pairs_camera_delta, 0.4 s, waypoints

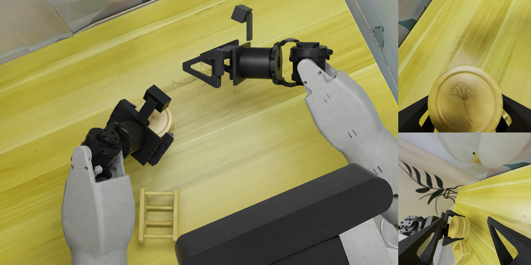R -3 -133 1104, -94 -6 33, 33 -26 91, 89. L -91 -14 1159, 37 -22 90, 76 64 -15, 79. Camera 1249, 0 -17 -98

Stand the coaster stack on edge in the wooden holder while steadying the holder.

R: position x=-93 y=+45 z=+22 rotation rx=-13.0 ry=-6.8 rz=-15.3 grip=-1 | L: position x=-99 y=+5 z=-8 rotation rx=+5.6 ry=+0.2 rz=-9.7 grip=-11
